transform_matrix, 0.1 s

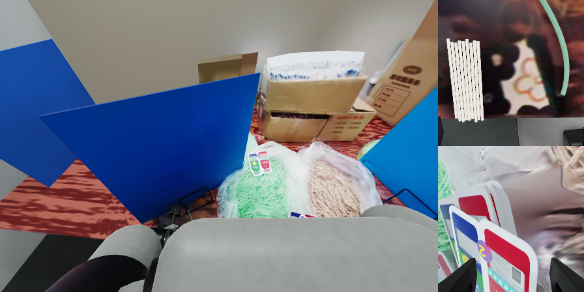R 233 -409 87, 67 43 -60, -15 -72 -68, 46. L 231 233 85, 29 -3 -96, -10 -100 0, 89. Base. Camera 64 58 792, 70 0 -72, -1 -100 0
right matrix: 0.725 -0.153 0.672 0.233 -0.549 -0.717 0.429 -0.409 0.417 -0.680 -0.604 0.087; gripper: 0.046
left matrix: 0.951 -0.095 0.293 0.231 -0.091 -0.995 -0.027 0.233 0.294 -0.001 -0.956 0.085; gripper: 0.089
base: 0.000 0.000 0.000

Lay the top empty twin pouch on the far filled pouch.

right matrix: 0.728 -0.152 0.668 0.240 -0.545 -0.719 0.431 -0.405 0.415 -0.678 -0.607 0.080; gripper: 0.047
left matrix: 0.952 -0.096 0.292 0.231 -0.092 -0.995 -0.026 0.233 0.293 -0.002 -0.956 0.085
